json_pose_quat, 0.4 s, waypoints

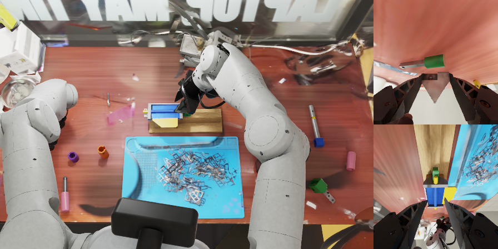R 511 62 126, -12 48 -87, -98 -19 3, 44. L 306 535 11, -53 46 -71, -64 -77 -1, 59. Camera 0 -62 1121, 41 7 -91, 17 -98 0
{"right": {"position": [0.511, 0.062, 0.126], "rotation": [0.151, -0.741, 0.620, 0.208], "gripper": 0.044}, "left": {"position": [0.306, 0.535, 0.011], "rotation": [0.135, -0.871, 0.312, 0.355], "gripper": 0.059}}

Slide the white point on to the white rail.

{"left": {"position": [0.307, 0.534, 0.058], "rotation": [0.135, -0.872, 0.311, 0.354], "gripper": 0.018}}
